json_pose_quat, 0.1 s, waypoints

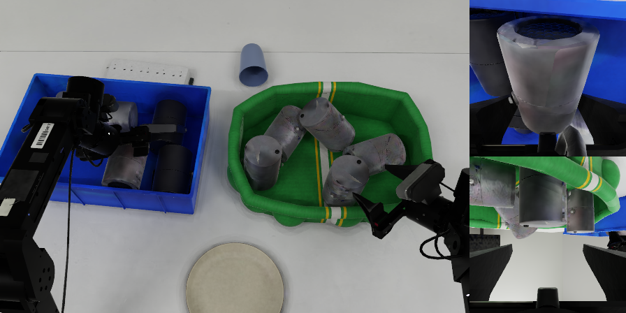R 322 -250 156, 68 58 -45, -65 76 1, 87. L 433 230 80, 29 -27 -92, 6 96 -26, 76. Camera -33 -5 862, 50 1 -86, 1 -100 -1
{"right": {"position": [0.322, -0.250, 0.156], "rotation": [0.489, -0.294, 0.800, 0.184], "gripper": 0.087}, "left": {"position": [0.433, 0.230, 0.080], "rotation": [0.148, 0.012, 0.980, -0.135], "gripper": 0.076}}

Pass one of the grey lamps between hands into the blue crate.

{"right": {"position": [0.320, -0.254, 0.148], "rotation": [0.469, -0.295, 0.812, 0.182], "gripper": 0.088}, "left": {"position": [0.435, 0.234, 0.072], "rotation": [0.161, 0.018, 0.977, -0.138], "gripper": 0.035}}
